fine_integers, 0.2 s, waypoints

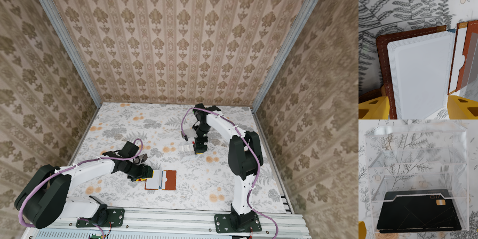R 354 -130 93, -4 18 -98, 99 11 -2, 92. L 179 122 35, -1 -56 -83, 1 -83 56, 48. Camera -116 -40 837, 65 1 -76, 3 -100 1
35389,-13026,9311,-19927,-22257,-1678,9208,17873,12183,3460,25445,122,-184,4766

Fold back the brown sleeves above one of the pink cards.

35266,-13347,11323,-19629,-22153,-2055,9320,17876,12187,3443,25452,127,-193,4808
